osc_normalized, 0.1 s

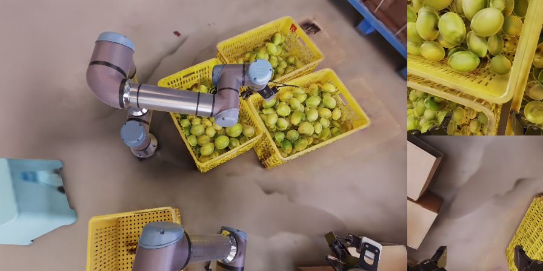R 376 -440 429, 48 2 -87, 0 100 2, 88. L 576 199 325, 35 18 -92, -93 1 -35, 77. Camera 89 -85 1158, 19 27 -95, 82 -57 0

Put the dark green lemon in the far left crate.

[0.000, 0.000, 0.000, 0.000, 0.000, 0.000, -1.00, -0.186, -0.037, -0.093, 0.015, -0.001, -0.011, -0.75]
